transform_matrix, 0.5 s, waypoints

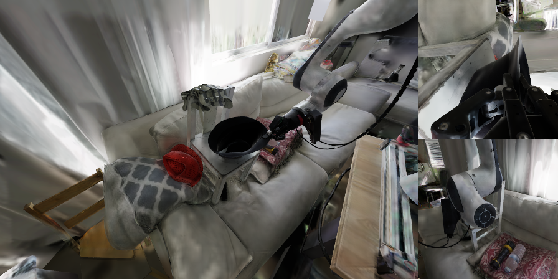R 457 41 348, 36 87 -33, 29 23 93, 7. Camera 325 511 757, 52 -52 -68, -74 -67 -6
matrix: -0.888 0.291 0.357 0.457 0.428 0.235 0.873 0.041 0.171 0.927 -0.333 0.348; gripper: 0.007

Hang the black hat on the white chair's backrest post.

matrix: -0.891 0.288 0.352 0.449 0.421 0.229 0.878 0.038 0.173 0.930 -0.325 0.357; gripper: 0.000
